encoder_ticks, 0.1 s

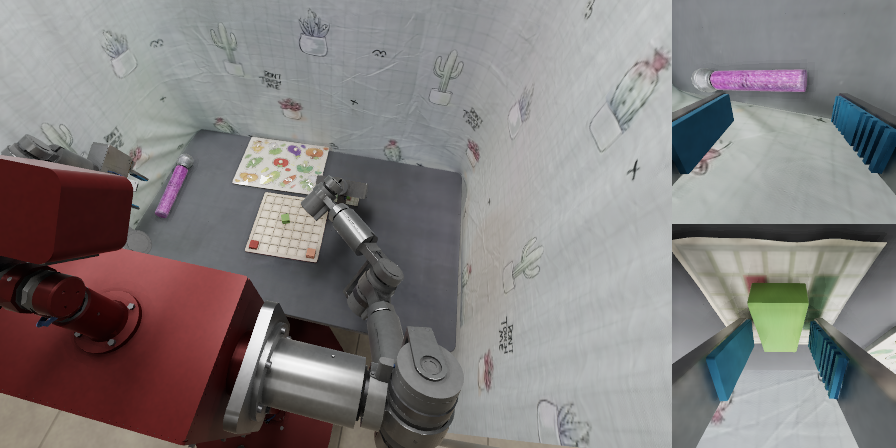R joints 150 -102 24 38 20 -61 55, 608 -155 23, 58 -1 -82, 0 100 0, 41. L joints 38 107 49 116 42 -125 -34, 374 395 150, 33 1 -94, -94 -3 -33, 74. Camera -36 -268 910, 49 11 -86, 22 -97 0
3751,882,2324,2476,2274,1355,2676,41,2482,3271,2610,3369,2525,629,1662,74

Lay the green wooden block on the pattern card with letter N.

3751,882,2324,2477,2275,1355,2675,49,2486,3273,2611,3372,2525,630,1661,74
